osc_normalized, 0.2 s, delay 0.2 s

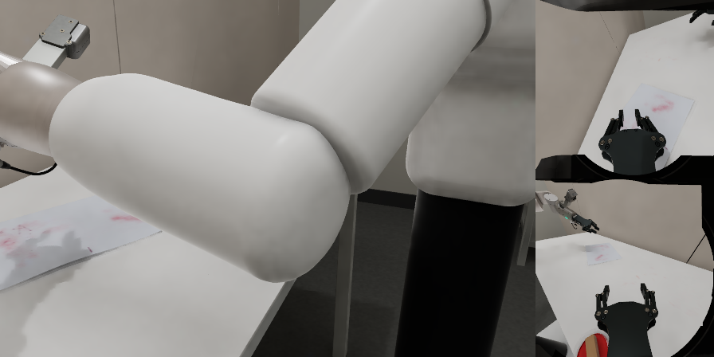R 338 -282 111, 73 64 -23, 67 -74 6, 72. L 543 118 139, 42 -79 -44, -90 -28 -34, 27. Camera 30 664 343, 32 -88 -35, -94 -34 0

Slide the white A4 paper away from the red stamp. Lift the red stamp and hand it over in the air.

[-0.152, -0.058, -0.048, -0.027, 0.039, 0.078, -1.00, -0.036, 0.052, -0.048, 0.089, 0.050, -0.101, 0.29]
